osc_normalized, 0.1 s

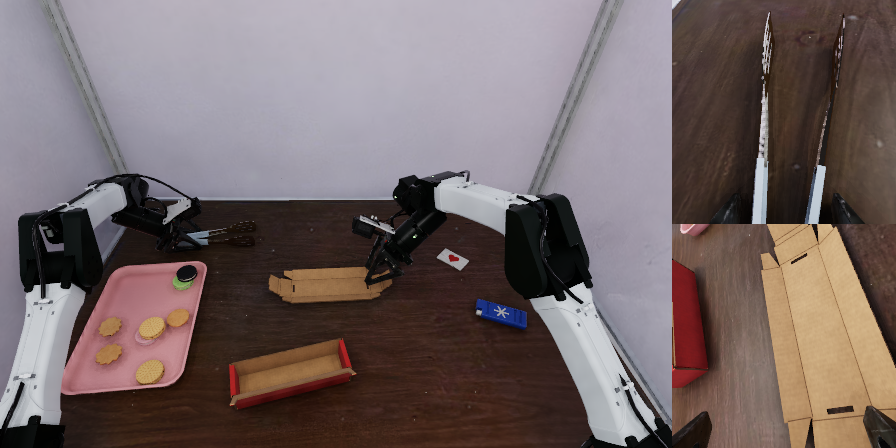R 400 -78 66, -28 70 -66, 88 -9 -47, 94. L 561 352 16, 21 -74 -64, -97 -24 -5, 55. Camera -161 -2 665, 77 0 -64, 0 -100 0

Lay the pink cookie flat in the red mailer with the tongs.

[0.000, 0.000, 0.000, 0.000, 0.000, 0.000, -1.00, 0.005, 0.002, -0.002, 0.001, -0.006, -0.003, -0.19]
